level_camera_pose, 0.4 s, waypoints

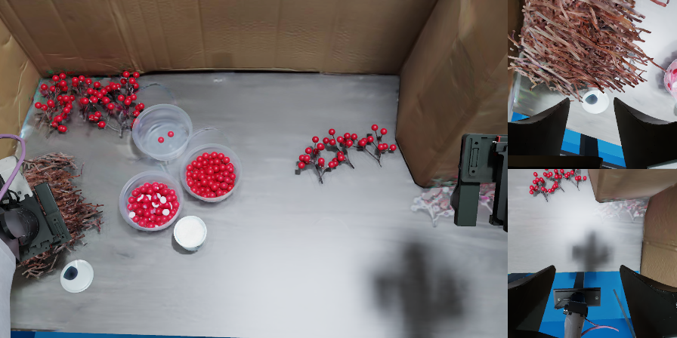R 298 535 202, 5 81 59, 100 -4 -3, 87. L -341 799 219, -13 91 38, 90 -5 42, 60. Camera 883, 2 91 41, 100 -2 0
R575634301505581559600496497087 L415700305487591538590495542060

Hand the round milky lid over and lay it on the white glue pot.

L420701299478589539580494560073
